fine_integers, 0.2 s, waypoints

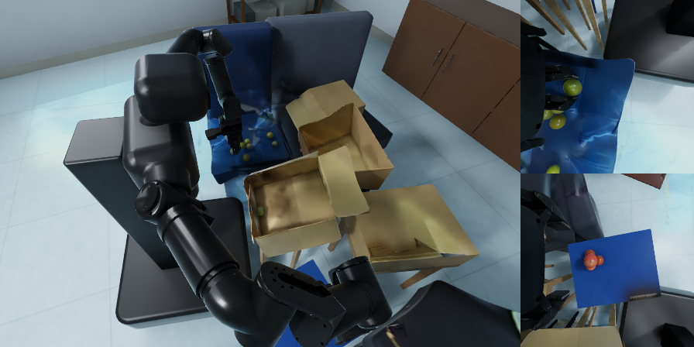R 352 -483 215, 0 0 -100, -3 100 0, 105. L 243 380 57, -1 -1 -100, -6 100 -1, 36. Camera 110 -566 1126, 17 57 -80, 96 -28 0
35194,-48337,21529,398,-31380,-39,10460,24325,38019,5685,978,-31327,205,3562

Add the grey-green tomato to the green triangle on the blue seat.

35196,-48338,21528,456,-31389,108,10460,35261,43325,7239,1884,-31341,85,3076
